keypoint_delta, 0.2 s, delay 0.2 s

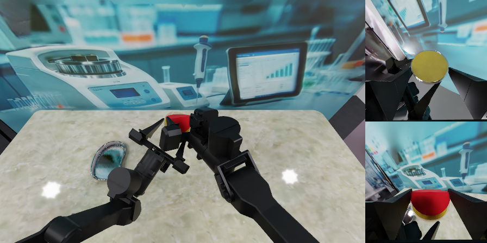R -3 371 367, -50 11 86, 85 28 46, 75. L -24 398 350, 55 -42 72, -84 -28 47, 75. Camera 701, 0 72 69, 100 0 0

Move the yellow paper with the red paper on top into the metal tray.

R513460500504501502496498498 L500500500506501496494497503
